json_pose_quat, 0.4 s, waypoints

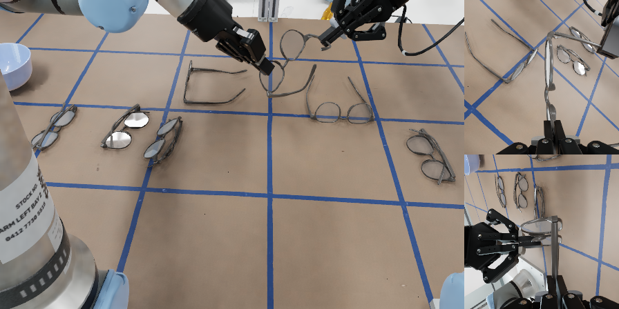R 472 -79 242, -33 74 -59, -11 -65 -76, 4. L 461 22 186, 2 -73 -69, -72 -48 49, 5. Camera -134 47 572, 69 4 -72, 6 -100 1
{"right": {"position": [0.472, -0.079, 0.242], "rotation": [0.420, -0.891, -0.022, 0.172], "gripper": 0.004}, "left": {"position": [0.461, 0.022, 0.186], "rotation": [0.361, 0.845, -0.358, 0.164], "gripper": 0.005}}

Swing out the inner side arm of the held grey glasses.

{"right": {"position": [0.465, -0.093, 0.262], "rotation": [0.419, -0.863, -0.053, 0.278], "gripper": 0.002}, "left": {"position": [0.462, 0.022, 0.188], "rotation": [0.346, 0.812, -0.427, 0.195], "gripper": 0.000}}
